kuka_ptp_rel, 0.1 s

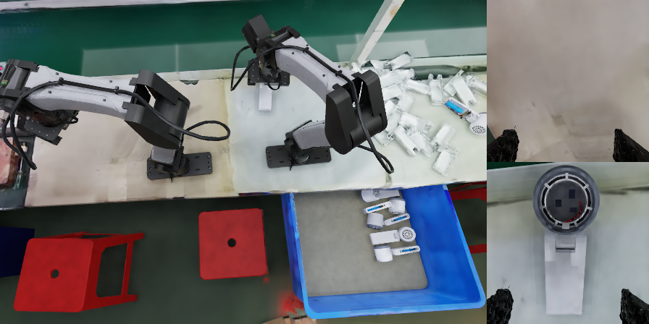R joints 26 70 48 -54 10 33, 222 -110 99, 27 -6 -96, -15 -99 2, 73. L joints 74 73 71 -69 4 12, 84 438 197, 16 28 -95, 87 -49 0, 64. Camera -247 12 859, 27 -3 -96, -10 -100 0

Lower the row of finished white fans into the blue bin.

R: PTP_REL {A1 -0.24, A2 0.99, A3 -1.27, A4 2.41, A5 -0.12, A6 -0.22}
R: GRIP(73.6)
L: GRIP(65.0)
